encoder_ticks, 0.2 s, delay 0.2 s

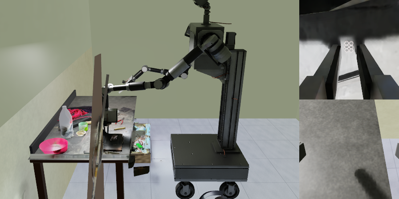R joints 111 -78 -88 -78 15 51 -6, 716 -412 73, 74 0 -67, 0 -100 0, 82. L joints -135 -98 114 -34 -12 78 -112, 742 303 15, 2 -1 -100, 100 4 2, 13. Torso joints 530. Base. Camera 441 2038 881, 1 -94 -34, -100 -1 0
3306,1162,1049,1161,2218,2633,1983,82,507,939,3342,1662,1913,2930,775,13,530,0,0,2048

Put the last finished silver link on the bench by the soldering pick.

3306,1162,1049,1161,2218,2633,1983,82,520,944,3342,1615,1915,2961,772,12,530,0,0,2048
